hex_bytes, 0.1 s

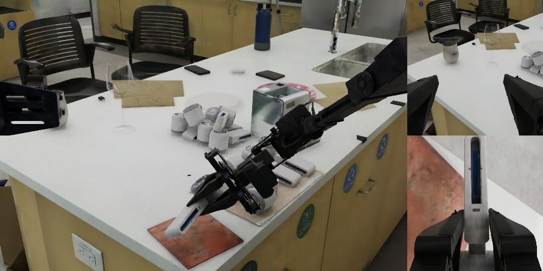R -15 501 733, -80 56 -21, -60 -77 20, 21. L -252 188 558, -11 -2 99, 99 5 11, 63. Camera 577, 0 42 91, 100 0 0

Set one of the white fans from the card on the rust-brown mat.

7F17CB8337F780A80CFFF800800800800800800000
